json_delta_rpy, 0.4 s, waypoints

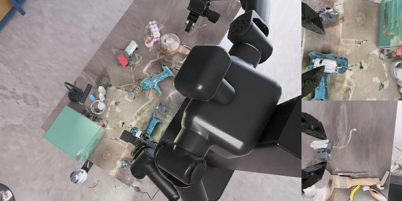R 300 -525 89, 5 2 -100, -10 100 1, 57. L 189 229 88, 28 3 -96, 9 -100 0, 78. Camera 81 267 1487, 12 -19 -97, -84 -54 0

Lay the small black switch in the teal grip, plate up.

{"right": {"position": {"x": -15.7, "y": 98.2, "z": 30.9}, "rotation": {"roll": 8.7, "pitch": 7.6, "yaw": -21.9}, "grip": 0.40}, "left": {"position": {"x": -22.7, "y": 115.7, "z": -4.0}, "rotation": {"roll": 0.2, "pitch": -1.7, "yaw": 25.2}}}
